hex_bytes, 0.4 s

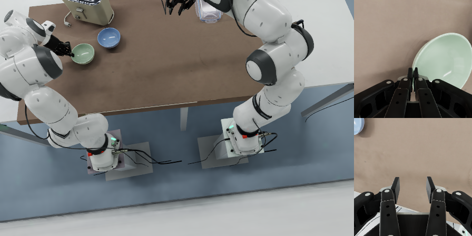R -21 838 786, -33 94 -6, 93 34 17, 44. L -627 1089 721, 37 93 3, 91 -37 18, 5. Camera 1137, -1 96 29, 100 1 0

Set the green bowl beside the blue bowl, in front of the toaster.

8008008008008008007F48047FA7FE800800800FFF
